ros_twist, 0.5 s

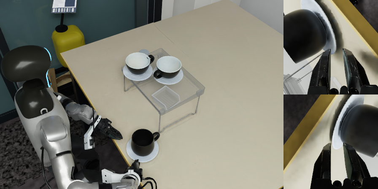R 227 -255 40, 55 60 -58, 25 54 80, 17. L 231 -107 36, 53 -61 -59, -24 56 -79, 16. Camera -50 -730 1020, 36 58 -73, 85 -52 1

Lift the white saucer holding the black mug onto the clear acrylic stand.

right_twist: {linear: {x: 0.024, y: 0.031, z: -0.043}, angular: {x: 0.00, y: 0.00, z: 0.00}}
right_gripper: {position: 0.016}
left_twist: {linear: {x: 0.031, y: -0.041, z: -0.034}, angular: {x: -0.01, y: 0.01, z: -0.02}}
left_gripper: {position: 0.016}
